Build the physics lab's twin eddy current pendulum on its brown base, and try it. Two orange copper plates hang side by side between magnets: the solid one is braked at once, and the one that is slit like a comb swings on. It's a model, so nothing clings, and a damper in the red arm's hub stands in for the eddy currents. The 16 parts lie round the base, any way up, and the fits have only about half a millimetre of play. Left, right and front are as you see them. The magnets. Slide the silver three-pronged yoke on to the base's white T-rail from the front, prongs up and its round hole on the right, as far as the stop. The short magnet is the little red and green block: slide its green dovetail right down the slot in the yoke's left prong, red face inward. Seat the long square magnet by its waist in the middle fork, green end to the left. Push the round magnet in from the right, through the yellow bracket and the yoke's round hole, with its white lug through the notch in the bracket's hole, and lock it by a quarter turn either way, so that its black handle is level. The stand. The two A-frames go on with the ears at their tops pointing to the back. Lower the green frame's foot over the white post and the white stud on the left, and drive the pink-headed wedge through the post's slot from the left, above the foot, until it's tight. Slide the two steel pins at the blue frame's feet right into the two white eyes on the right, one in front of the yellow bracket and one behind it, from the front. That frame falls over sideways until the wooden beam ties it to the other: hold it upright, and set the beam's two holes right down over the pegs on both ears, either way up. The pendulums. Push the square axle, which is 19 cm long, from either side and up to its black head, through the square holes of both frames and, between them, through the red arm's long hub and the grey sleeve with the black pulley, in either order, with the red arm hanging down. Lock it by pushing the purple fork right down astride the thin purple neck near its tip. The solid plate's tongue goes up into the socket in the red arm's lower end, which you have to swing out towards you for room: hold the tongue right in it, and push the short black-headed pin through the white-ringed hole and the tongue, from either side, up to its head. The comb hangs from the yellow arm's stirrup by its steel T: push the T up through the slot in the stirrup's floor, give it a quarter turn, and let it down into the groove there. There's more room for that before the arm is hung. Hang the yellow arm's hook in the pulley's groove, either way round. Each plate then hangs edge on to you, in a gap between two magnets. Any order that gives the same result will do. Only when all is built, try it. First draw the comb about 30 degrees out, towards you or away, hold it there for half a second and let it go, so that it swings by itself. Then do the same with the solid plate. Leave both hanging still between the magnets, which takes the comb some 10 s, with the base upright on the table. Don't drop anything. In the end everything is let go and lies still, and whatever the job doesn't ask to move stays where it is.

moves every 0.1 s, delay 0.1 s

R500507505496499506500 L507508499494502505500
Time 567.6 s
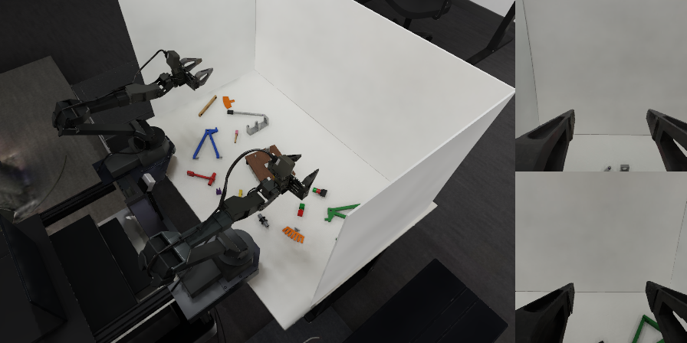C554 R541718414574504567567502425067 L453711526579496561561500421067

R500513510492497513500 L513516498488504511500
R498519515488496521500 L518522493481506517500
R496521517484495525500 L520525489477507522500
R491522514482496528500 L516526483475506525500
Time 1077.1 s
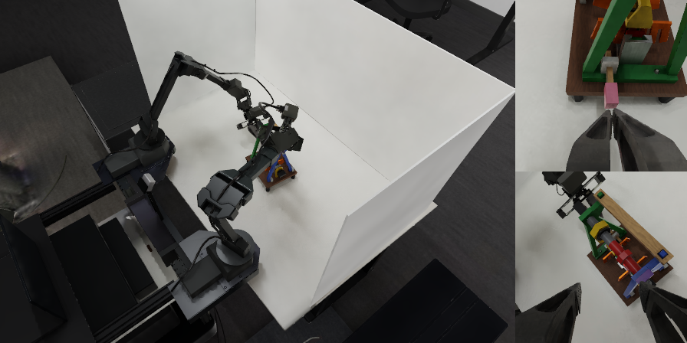C554 R515738454484576563594530487054 L505795500538565434414500450000

L503500494
L503500493
L503500493
L502500494
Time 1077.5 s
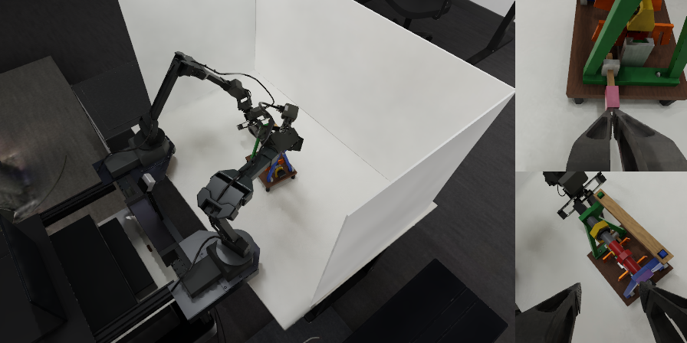C554 R515738454484576563594530487054 L506795499538565434414500449000

L501500495
L501500496
L501500496
L500500496
L500500496
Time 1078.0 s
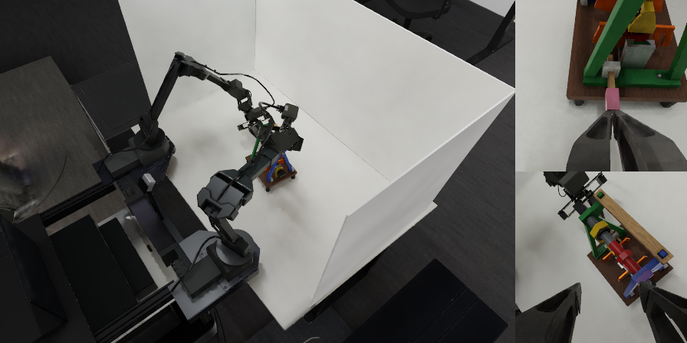C554 R515738454484576563594530487054 L506795499538565434414500449000

L498499502
L495499508
L493500511
L494500511
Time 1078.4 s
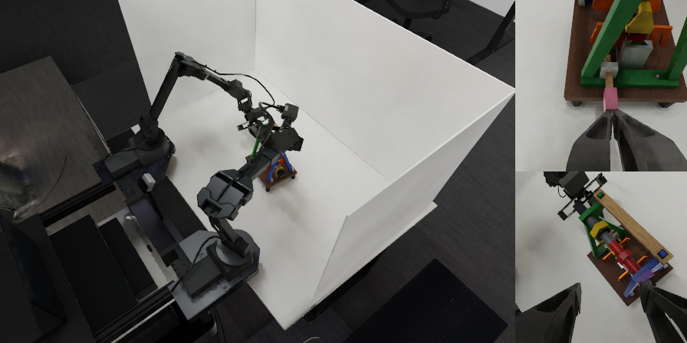C554 R515738454484576563594530487054 L506795499537565434413499450000

L495500513
L495500512501499499500
L495500512
L494500513
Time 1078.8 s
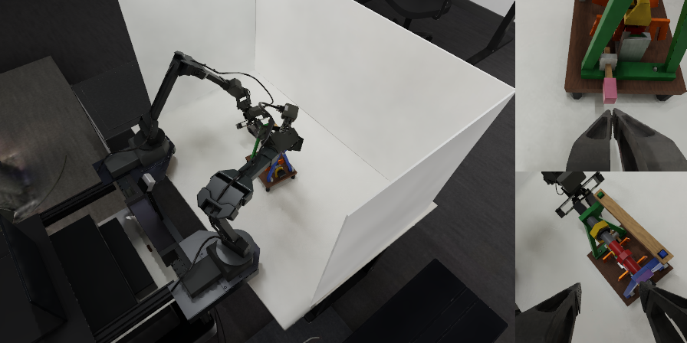C554 R515738454484576563594530487054 L504795501538565434414499450000

L494499513
L495499510
L497499508
L498499506
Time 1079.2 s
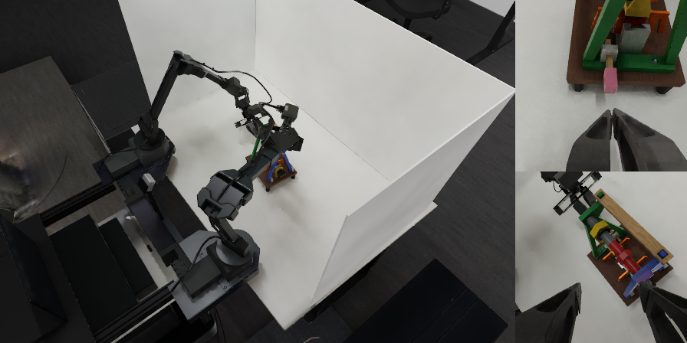C554 R515738454484576563594530487054 L503795503538565434414499449000

L498499506
L498499506
L498499506
L499499504
L500499502
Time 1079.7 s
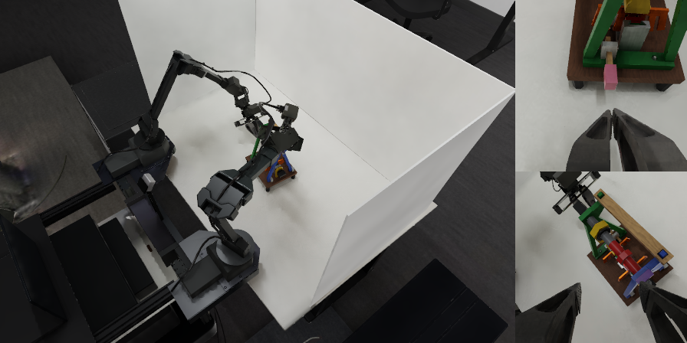C554 R515738454484576563594530487054 L502795504538565434414499449000

hold
hold
L493481512500500500540
L487462523500500500540
R498503500498496495467 L490466522501499499540
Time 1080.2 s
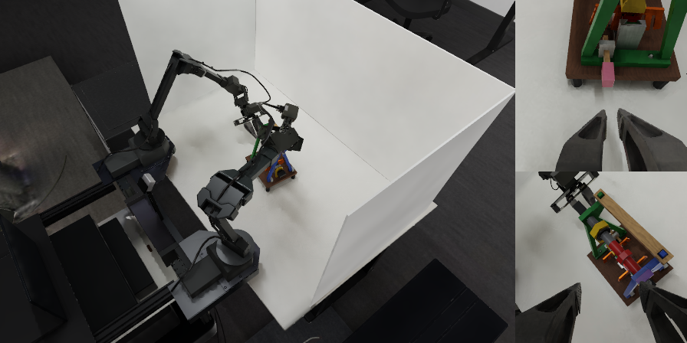C554 R515738454484576563594530487054 L501792506537565434413499450019

R494507500496493490467 L495480513501499499520
R488511502493486483479 L500494501501500500507
R486514502491482478500 L501496498
R485517503490479475500 L502496498
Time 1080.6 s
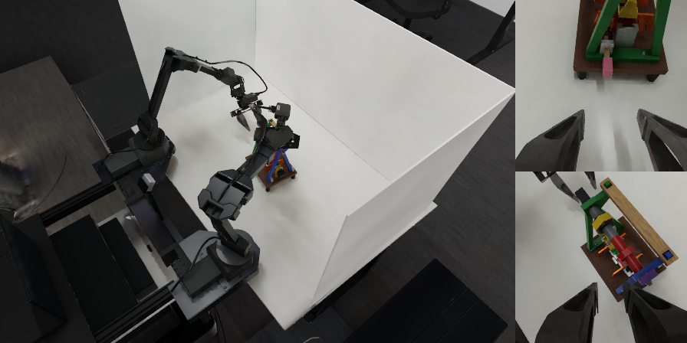C554 R513741454488582556599516497022 L498787511538565435414500449048

R487518503490478474500 L502496498
R489518504490477473500 L502497497
R490518503489477473500 L502498498
R493519504489477473500
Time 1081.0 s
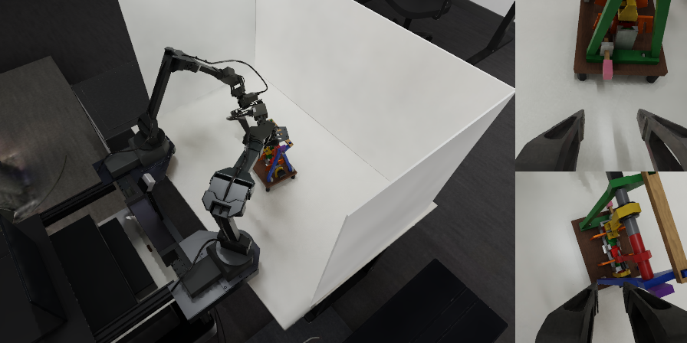C554 R508747455502590544596486526022 L499786511538566435414500449048

R494519504488477473500
R496520505488476473500
R496521505488476473500
R497521506488476473500
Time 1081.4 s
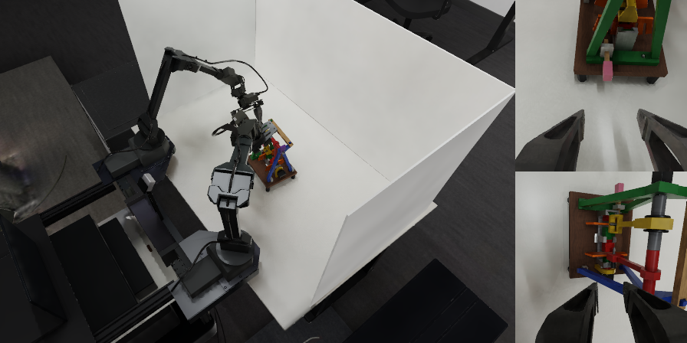C554 R505753457520592535574463555022 L499786511538566435414500449048

R497522506487476473500
R497524507486477474500
R497524507486477474500
R497525508486477473500
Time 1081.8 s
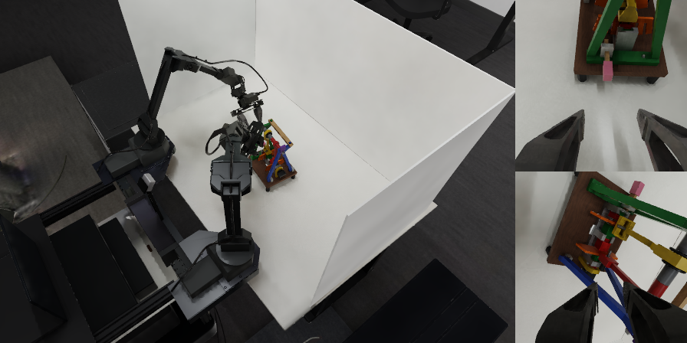C554 R503760460539587530540455579022 L499786511538566435414500449048

R496525509486477473500
R495525510486477473500
R495526511486477472500
R495527511486477472500
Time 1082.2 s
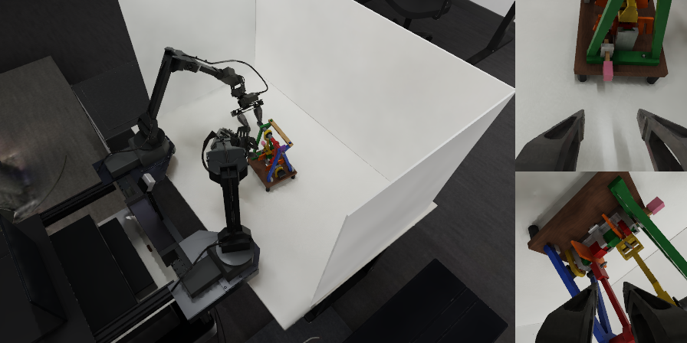C554 R501769464556577530501463593022 L499786511538566435414500449048

R494528511487477472500
R496528510487478473500
R497527510488478473500
R499523508490482477500
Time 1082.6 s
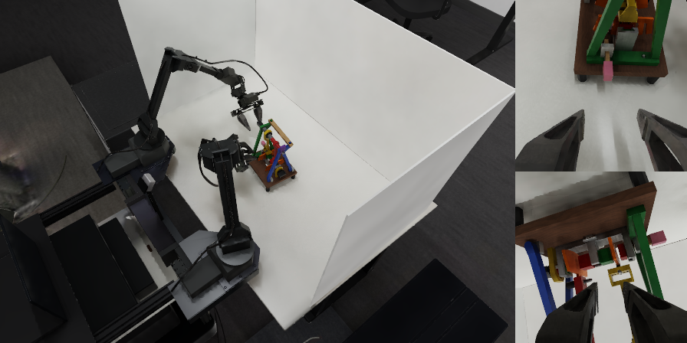C554 R498779469570562537466483593022 L499786511538566435414500449048

R499519506492485480500
R501510502496491488500
R501503500498496494500
R502499498
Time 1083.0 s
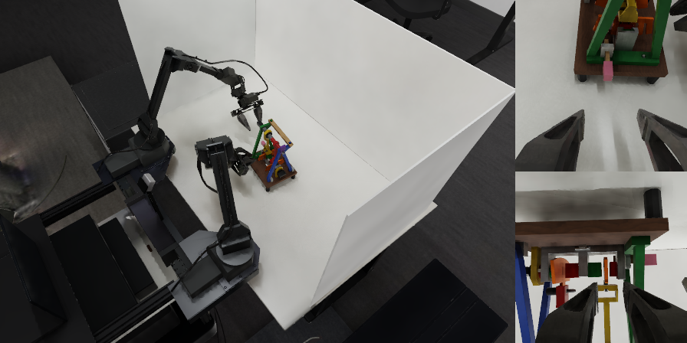C554 R497785471574551543450499587022 L499786511538566435414500449048

R502499497
R502498498
R502499498
R501499498
R501499498
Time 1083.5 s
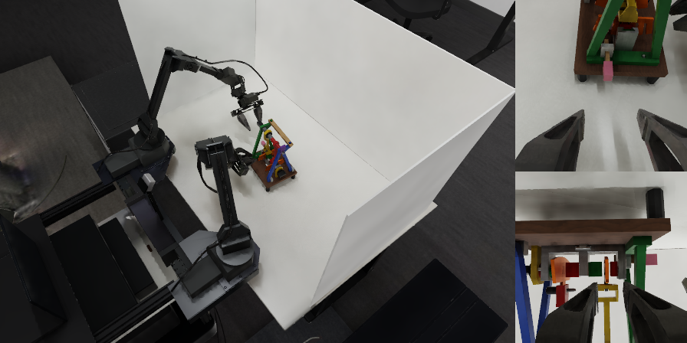C554 R497785471575550543450499587022 L499786511538566435414500449048

hold
hold
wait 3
R507503505501499500500
R512507508
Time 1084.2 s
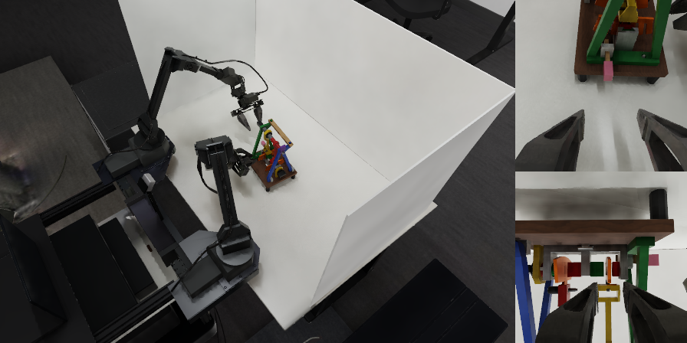C554 R497785471575550544449500586022 L499786511538566435414500449048

R515510508
R516511506500501500500
R513508506
R510506507
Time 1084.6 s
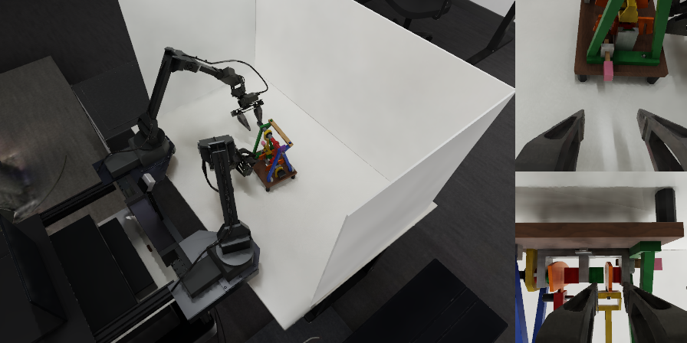C554 R501788473574549545448500585022 L499786511538566435414500449048

R509506506
R509506506501500500500
R509507506
R509506506
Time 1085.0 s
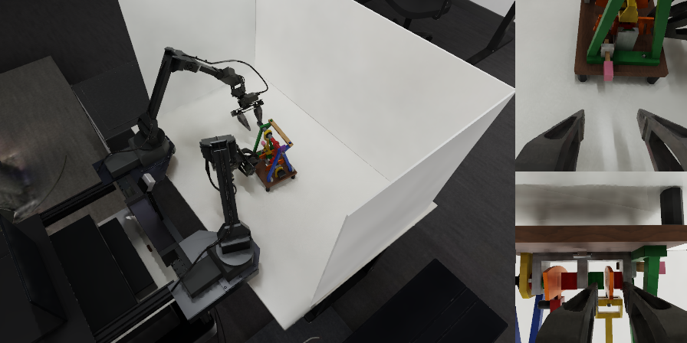C554 R503789474574549546448500585022 L499786511538566435414500449048

R507505505
R505503504
R503503502
R503502502
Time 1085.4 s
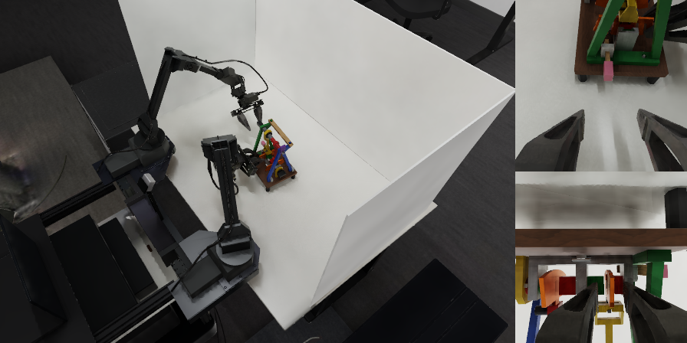C554 R505790475574549546447500585022 L499786511538566435414500449048

R503502502
R503502502
R503502501
R502501500
hold
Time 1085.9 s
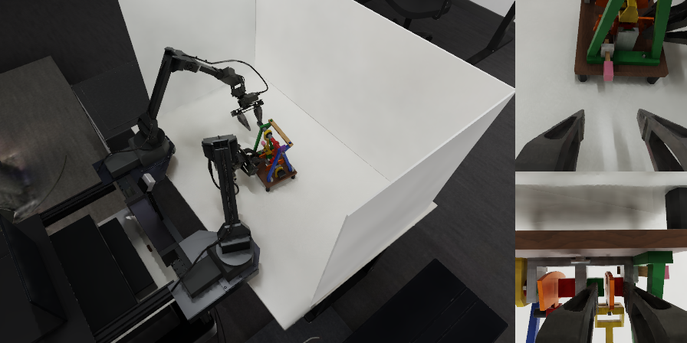C554 R505790475574549546448500585022 L499786511538566435414500449048

R500500501501500500478
R499500501501500500478
R500500500500500500489
hold
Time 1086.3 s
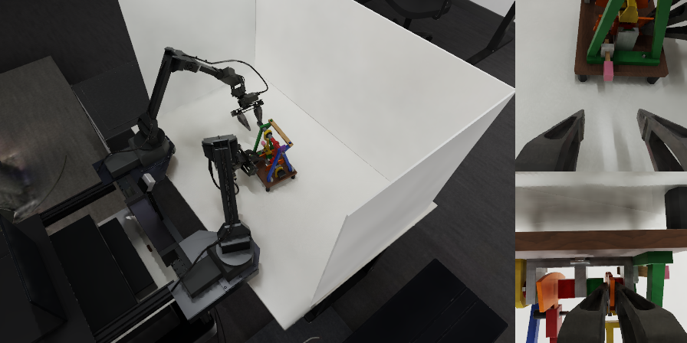C554 R506791476574549546448499585003 L499786511538566435414500449048

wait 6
R493497496496500507497
R485494492493500513497
R479491489491500519497
R477489487491500520497
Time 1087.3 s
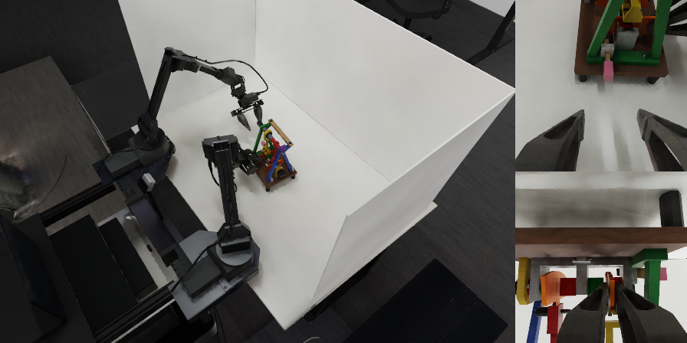C554 R503790474570558542448500586003 L499786511538566435414500449049

R477487487491500521497
R478485487491501521497
R479484488491501521497
R480482491492502521497
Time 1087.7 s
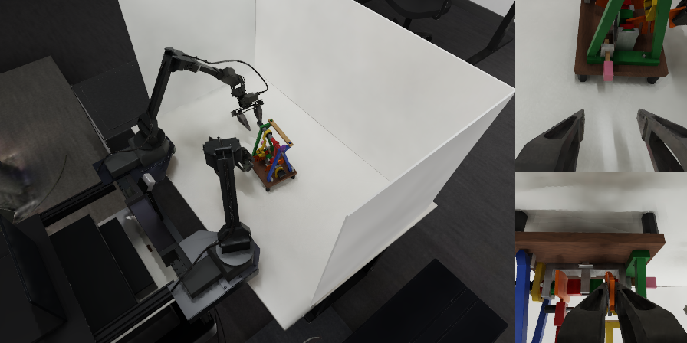C554 R496786469554577533447501585003 L499786511538566435414500449049

R485487495496502515497
R491492499499502508497
R496495501501501503497
R497496502
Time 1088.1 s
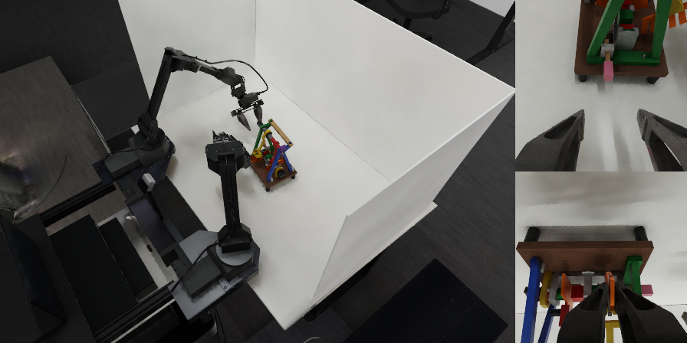C554 R492783467543586526449500586003 L499786511538566435414500449049

R498497501
R498497501
R499497501
R499498501
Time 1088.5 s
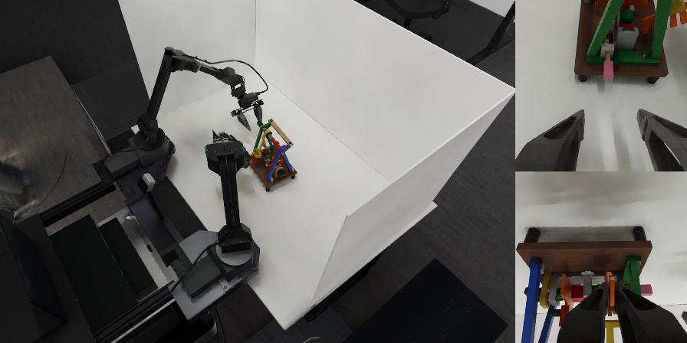C554 R492783467542587526449499586003 L499786511538566435414500449049

hold
hold
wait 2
R500500500500500500525
R500500500500500500525
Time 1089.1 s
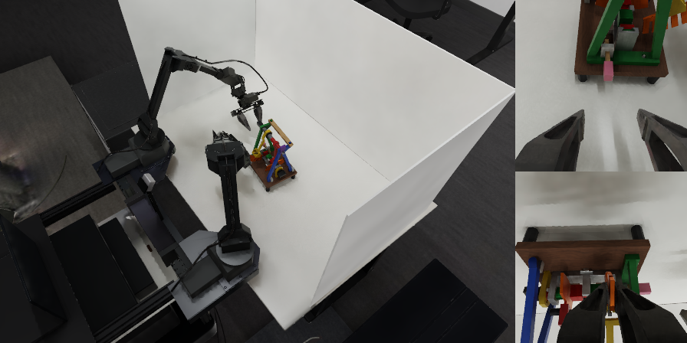C554 R492782467542587527449498586006 L499786511538566435414500449049

R500500500500500500519
hold
hold
hold
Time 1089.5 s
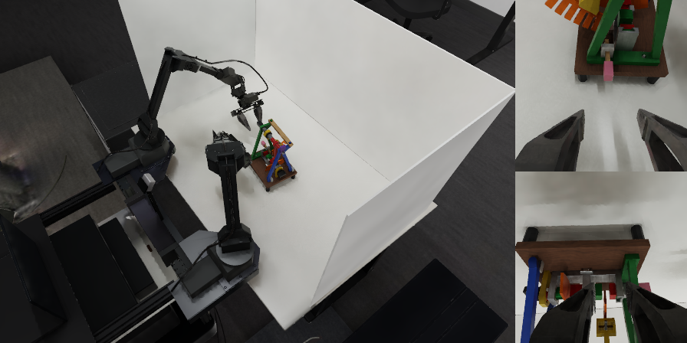C554 R492782467542587527449498586027 L499786511538566435414500449049

hold
R495491497
R490481494
R483468489
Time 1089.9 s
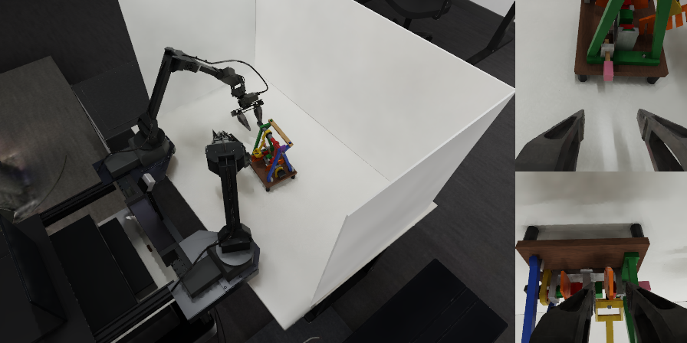C554 R492780467542587527449498586027 L499786511538566435414500449049

R477460487
R482472491
R489487496
R496497500
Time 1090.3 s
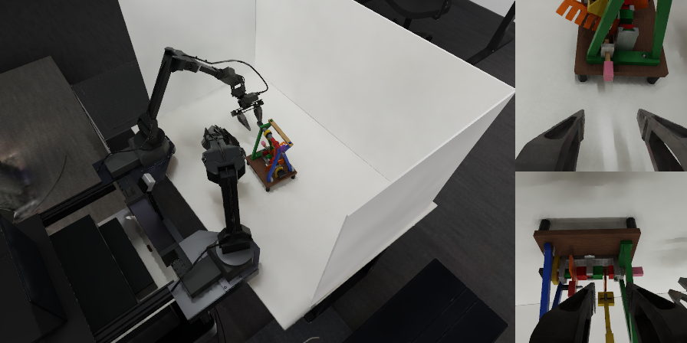C554 R487770463542587527449498586027 L499786511538566435414500449049

R498499501
R498499501
R498499502
R498499502
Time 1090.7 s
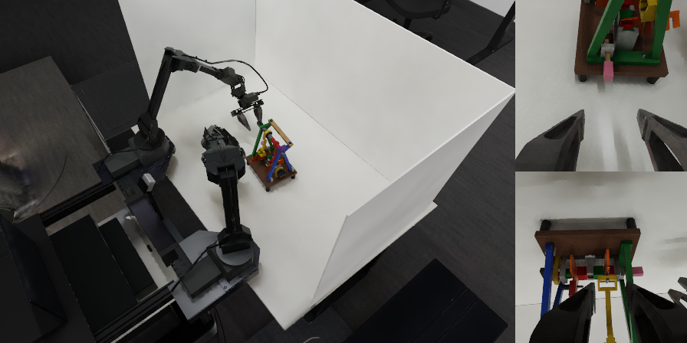C554 R486769463542587527449498586027 L499786511538566435414500449049

R498500501
hold
hold
hold
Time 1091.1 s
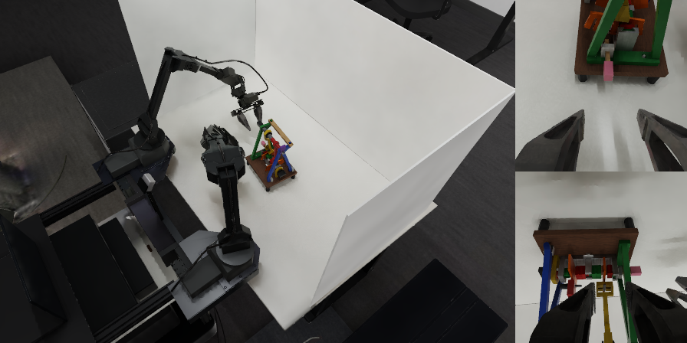C554 R486769464542587527449498586027 L499786511538566435414500449049

hold
hold
hold
hold
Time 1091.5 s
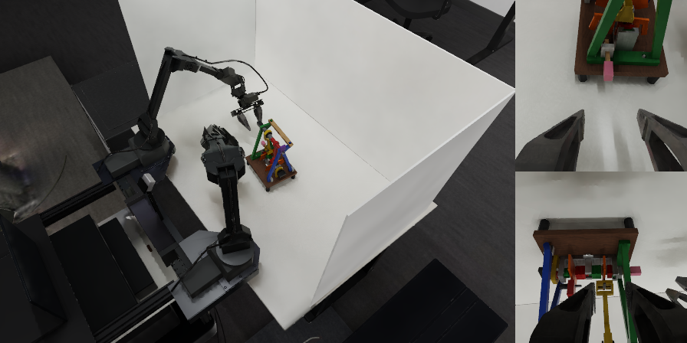C554 R486769464542587527449498586027 L499786511538566435414500449049

hold
hold
hold
hold
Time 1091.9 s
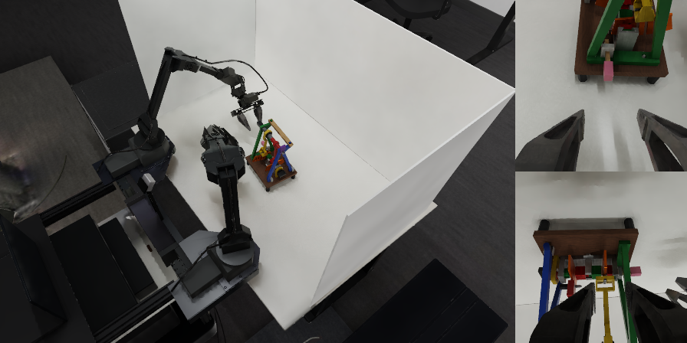C554 R486769464542587527449498586027 L499786511538566435414500449049

hold
hold
hold
hold
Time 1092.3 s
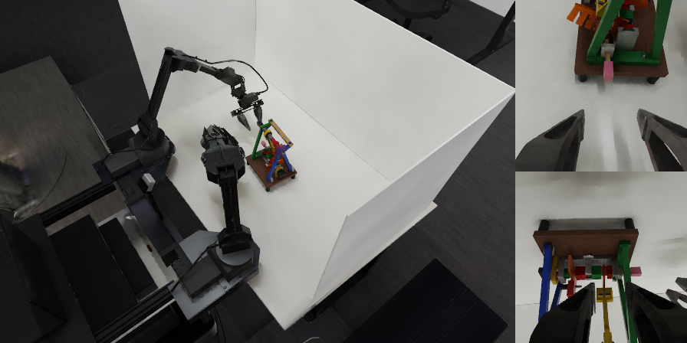C554 R486769464542587527449498586027 L499786511538566435414500449049

hold
hold
hold
hold
